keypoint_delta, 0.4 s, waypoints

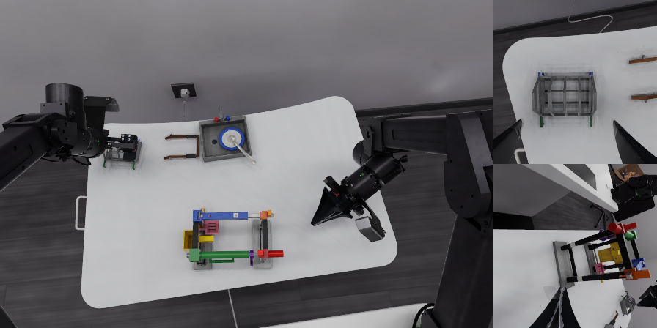R 144 647 134, -73 42 -54, -59 -78 18, 0. L -309 665 305, 4 94 33, 100 -2 -8, 87. Camera 743, 0 93 37, 100 0 0

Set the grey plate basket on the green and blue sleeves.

R500500500500500500500500500 L497498501502500504493497503
